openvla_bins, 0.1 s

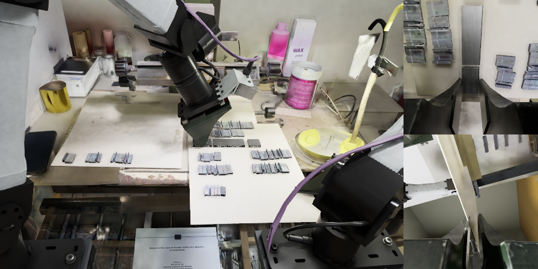R 185 105 563, -97 -8 24, 1 93 36, 10. L 3 5 650, 45 70 55, 6 59 -80, 23. Camera 416, 4 -80 -60

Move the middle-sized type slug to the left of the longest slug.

128 128 128 128 128 128 0 131 128 129 128 128 128 31
